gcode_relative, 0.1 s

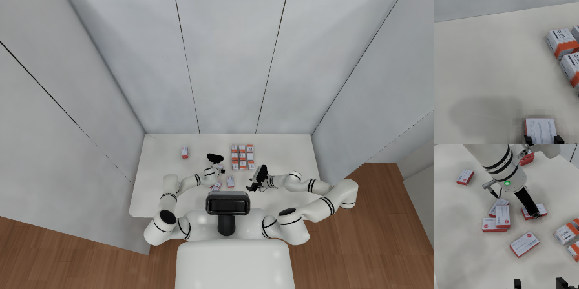R 290 -149 158, 26 48 -84, 88 -47 0, 48. L 444 28 22, 48 -13 -87, -26 -96 0, 30. Camera -159 16 1396, 50 2 -87, -1 -100 -2

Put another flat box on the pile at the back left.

T1 G91 G1 X0.0 Y0.0 Z0.0 A0.0 B0.0 C0.0 S49.7
T2 G91 G1 X-0.3 Y0.3 Z8.2 A0.0 B0.0 C0.0 S20.9
